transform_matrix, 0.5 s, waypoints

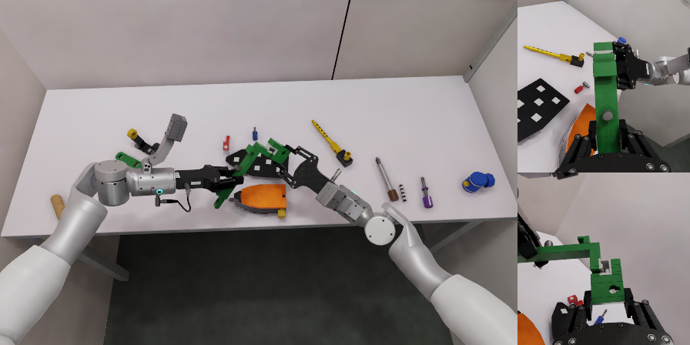R 557 -58 171, 62 77 14, 61 -58 54, 38. L 512 51 160, 20 -94 -29, -79 -33 52, 26. Camera 147 -7 867, 47 1 -88, 0 -100 -1
right matrix: -0.494 0.612 0.618 0.557 0.247 -0.583 0.774 -0.058 0.834 0.535 0.136 0.171; gripper: 0.038
left matrix: 0.580 -0.790 0.199 0.512 -0.128 -0.329 -0.935 0.051 0.805 0.517 -0.292 0.160; gripper: 0.026

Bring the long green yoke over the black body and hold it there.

right gripper: 0.051
left matrix: 0.580 -0.789 0.202 0.513 -0.129 -0.333 -0.934 0.052 0.804 0.516 -0.295 0.159; gripper: 0.000
